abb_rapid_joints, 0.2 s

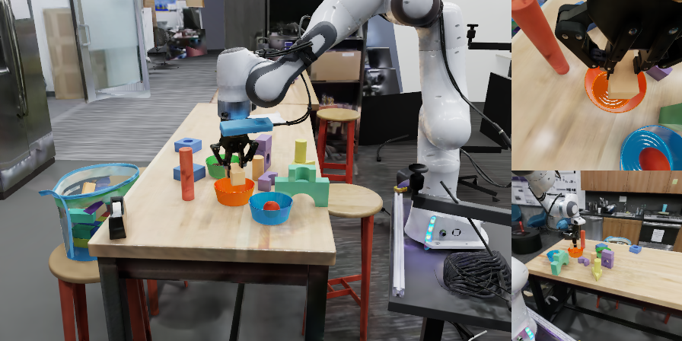R joints 2 8 9 -122 -3 131 69, 552 102 87, 0 -1 -100, -84 -55 0, 32. Camera 202 1276 569, 22 -91 -36, -97 -24 0
MoveAbsJ [2.2,7.5,8.6,-122.5,-2.7,131.4,69.1], vmax, fine, tool0;
g_MoveTo 31.8;

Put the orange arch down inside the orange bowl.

MoveAbsJ [2.2,8.6,8.6,-122.4,-2.9,132.3,69.1], vmax, fine, tool0;
g_MoveTo 0.4;
